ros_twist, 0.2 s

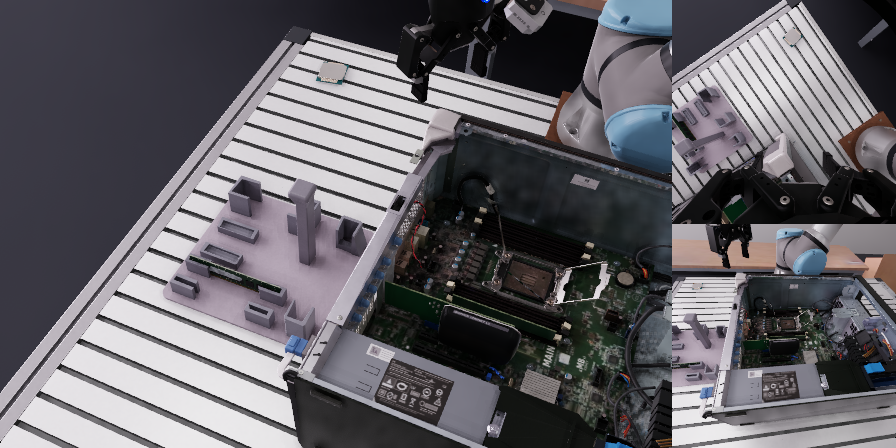R 209 -203 209, 0 0 -100, -82 57 0, 88. Camera 950 -21 828, -58 -27 -77, -41 91 0

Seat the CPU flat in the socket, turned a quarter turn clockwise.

twist: {linear: {x: -0.012, y: -0.076, z: -0.023}, angular: {x: 0.00, y: 0.00, z: 0.20}}
gripper: {position: 0.088}
